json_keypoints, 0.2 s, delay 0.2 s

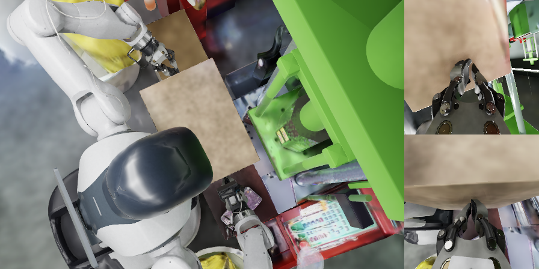R 247 -69 284, 1 90 -43, 100 -1 0, 0. L 251 334 353, 38 -74 -55, 92 25 30, 0. Camera 149 -91 1691, 7 14 -99, 90 -43 0
{"right": {"points": [245.8, -177.1, 335.4, 237.3, -68.4, 284.4, 257.3, -68.6, 284.4]}, "left": {"points": [205.2, 422.8, 419.8, 260.4, 336.6, 356.4, 242.0, 331.6, 350.4]}}

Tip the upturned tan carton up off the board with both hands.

{"right": {"points": [247.0, -136.6, 335.6, 235.2, -26.3, 288.7, 255.2, -26.0, 288.6]}, "left": {"points": [198.8, 440.6, 465.7, 254.0, 352.9, 404.3, 235.6, 347.7, 398.5]}}
